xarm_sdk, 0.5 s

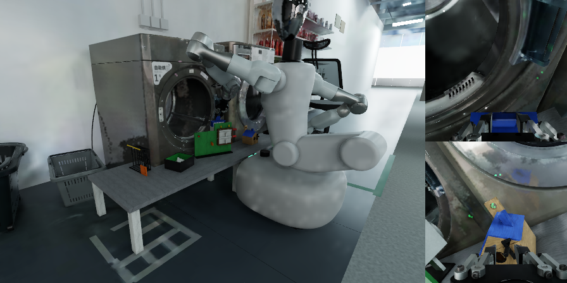R 293 -302 333, 88 41 -23, 23 -81 -54, 29. L 468 42 475, 58 -21 -79, -34 -94 0, 34. Camera -569 1156 758, 67 -68 -29, -71 -70 1
right.set_servo_cartesian([292.8, -302.2, 333.4, -113.0, -54.3, -46.3])
right.set_gripper_position(249)
left.set_servo_cartesian([467.9, 42.1, 474.6, 179.7, -37.7, -19.5])
left.set_gripper_position(294)

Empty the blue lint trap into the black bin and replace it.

right.set_servo_cartesian([299.4, -324.9, 353.4, -129.2, -65.9, -16.8])
right.set_gripper_position(251)
left.set_servo_cartesian([470.9, 41.2, 533.0, 179.8, -38.6, -19.5])
left.set_gripper_position(0)
